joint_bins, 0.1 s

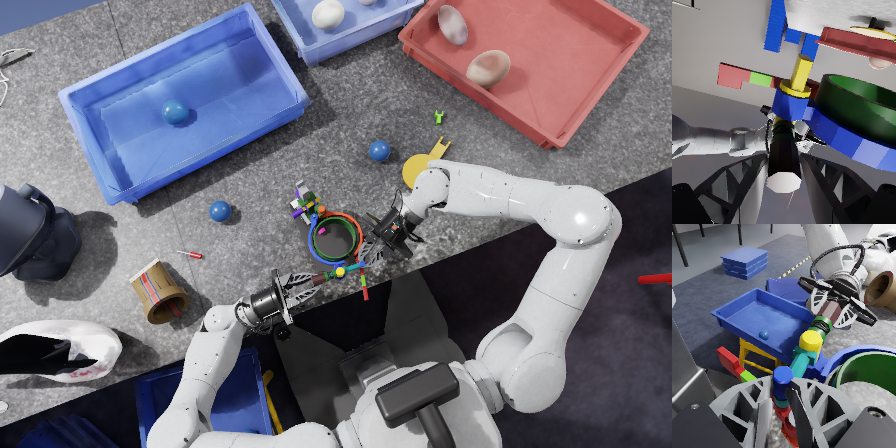R joints 31 -45 -60 -102 74 -28 54, 319 -64 195, -31 79 -53, 92 38 4, 13. L joints 40 -31 3 -83 90 32 72, 325 71 174, -2 -97 23, 97 -7 -23, 22. Camera 191 77 1257, 22 -10 -97, -41 -91 0

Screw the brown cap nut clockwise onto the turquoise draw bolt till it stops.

128 128 128 128 128 128 128 0 128 123 126 135 131 140 134 0
